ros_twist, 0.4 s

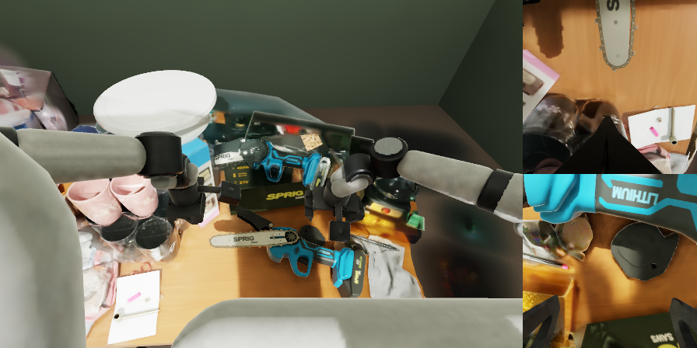R 449 -113 95, 5 -2 -100, 10 100 -2, 89. L 394 213 164, -1 0 -100, -100 -7 1, 0. Base. Camera 63 61 655, 70 0 -72, 0 -100 0

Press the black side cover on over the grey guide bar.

right_twist: {linear: {x: -0.020, y: 0.050, z: -0.105}, angular: {x: -0.06, y: -0.10, z: -0.48}}
right_gripper: {position: 0.090}
left_twist: {linear: {x: 0.000, y: 0.000, z: 0.000}, angular: {x: 0.00, y: 0.00, z: 0.00}}
left_gripper: {position: 0.000}
cmd_vel: {linear: {x: 0.000, y: 0.000}, angular: {z: 0.000}}
